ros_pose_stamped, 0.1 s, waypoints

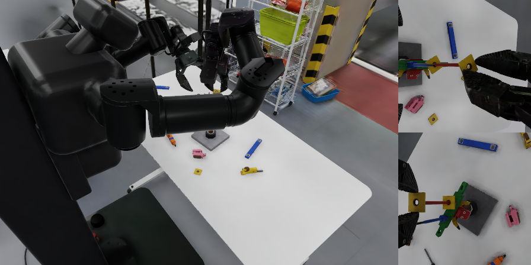R 460 -2 279, 22 15 -96, -60 80 -1, 27. L 454 78 232, 8 -70 -71, -99 -11 0, 94. Camera -163 -689 924, 45 57 -69, 79 -61 1
right_pose: {position: {x: 0.4599, y: -0.0020, z: 0.2794}, orientation: {x: -0.316, y: 0.939, z: 0.038, w: 0.129}}
right_gripper: {position: 0.0270}
left_pose: {position: {x: 0.4542, y: 0.0779, z: 0.2316}, orientation: {x: 0.688, y: -0.616, z: 0.284, w: 0.256}}
left_gripper: {position: 0.0936}

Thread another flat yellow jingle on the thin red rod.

right_pose: {position: {x: 0.4639, y: 0.0008, z: 0.2719}, orientation: {x: -0.314, y: 0.940, z: 0.043, w: 0.130}}
right_gripper: {position: 0.0002}
left_pose: {position: {x: 0.4549, y: 0.0773, z: 0.2317}, orientation: {x: 0.687, y: -0.616, z: 0.288, w: 0.255}}
left_gripper: {position: 0.0932}
